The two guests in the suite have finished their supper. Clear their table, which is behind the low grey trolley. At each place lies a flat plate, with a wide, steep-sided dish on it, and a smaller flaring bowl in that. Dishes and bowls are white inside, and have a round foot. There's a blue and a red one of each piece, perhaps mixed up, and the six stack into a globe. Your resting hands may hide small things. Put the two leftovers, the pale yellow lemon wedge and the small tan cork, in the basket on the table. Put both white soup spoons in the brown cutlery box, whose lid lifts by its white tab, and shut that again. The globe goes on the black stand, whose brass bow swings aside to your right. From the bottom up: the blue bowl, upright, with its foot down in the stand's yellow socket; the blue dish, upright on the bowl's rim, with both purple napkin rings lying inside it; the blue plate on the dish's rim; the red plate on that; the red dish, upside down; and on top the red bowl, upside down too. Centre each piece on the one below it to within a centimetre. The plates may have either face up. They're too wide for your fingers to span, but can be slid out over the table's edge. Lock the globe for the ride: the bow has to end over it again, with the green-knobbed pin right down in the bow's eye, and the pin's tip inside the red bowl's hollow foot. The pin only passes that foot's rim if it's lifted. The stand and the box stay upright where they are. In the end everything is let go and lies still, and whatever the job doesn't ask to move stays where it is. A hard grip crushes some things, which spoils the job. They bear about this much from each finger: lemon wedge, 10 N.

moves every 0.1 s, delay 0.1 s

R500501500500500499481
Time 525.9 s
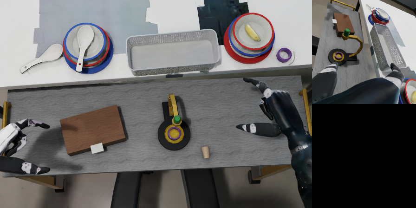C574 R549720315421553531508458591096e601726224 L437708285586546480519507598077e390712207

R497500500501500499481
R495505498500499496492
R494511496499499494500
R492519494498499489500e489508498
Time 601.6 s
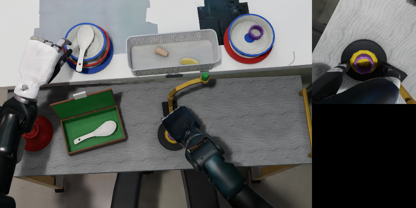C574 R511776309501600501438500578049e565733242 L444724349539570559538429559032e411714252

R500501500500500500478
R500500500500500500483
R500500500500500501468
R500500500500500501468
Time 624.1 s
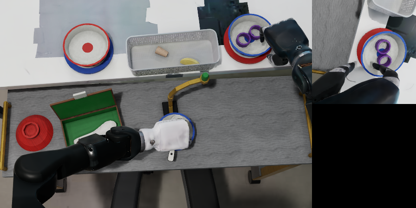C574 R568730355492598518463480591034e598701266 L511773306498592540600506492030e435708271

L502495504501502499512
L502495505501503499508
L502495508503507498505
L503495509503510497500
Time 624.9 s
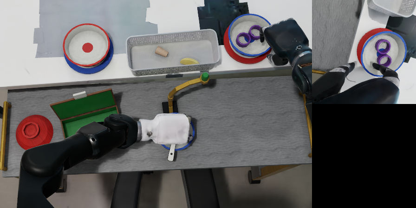C574 R568730355492598518463480591034e598701266 L512771310509590543598501478037e440705274

L501498501e505492506
L500498502
L501497502
L501498501
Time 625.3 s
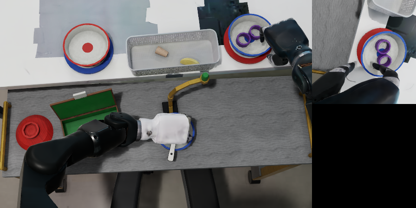C574 R568730355492598518463480591034e598701266 L512771310509590544597502476037e441703275

hold
L500499500
L500500499500499500500
L498502496499496501500
L497503492498495502500
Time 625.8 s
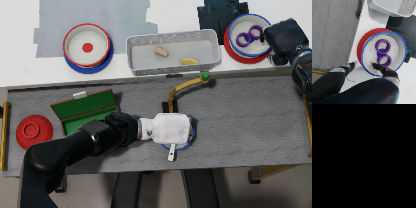C574 R568730355492598518463480591034e598701266 L513771309508590544597502477037e440703275

L495505491499496502500
L495506491
L496506493
L497505495
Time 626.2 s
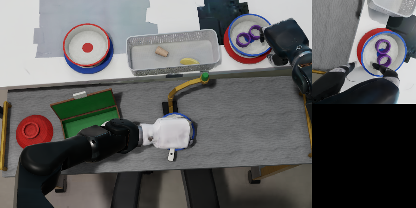C574 R568730355492598518463480591034e598701266 L512772307506590543598503480037e438704274

L497503498499499501473
L498502499499499501473
L498502499500499500486
L498502499500499500495
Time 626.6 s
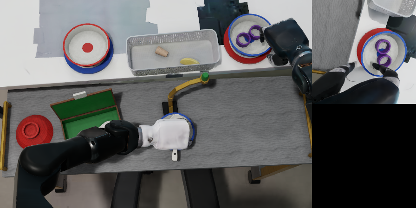C574 R568730355492598518463480591034e598701266 L512772307506590543598503480020e438704274

L498502499500500500495e501498502
L499502500500500501495e502497502
L499502499500500501506
hold
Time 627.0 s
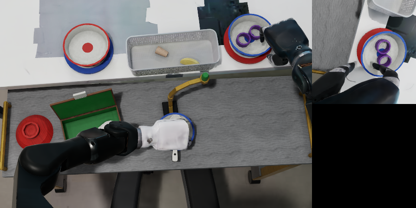C574 R568730355492598518463480591034e598701266 L512772306506590543598502481020e438704274

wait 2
L500499500
L500499500
L500495500
L500491500
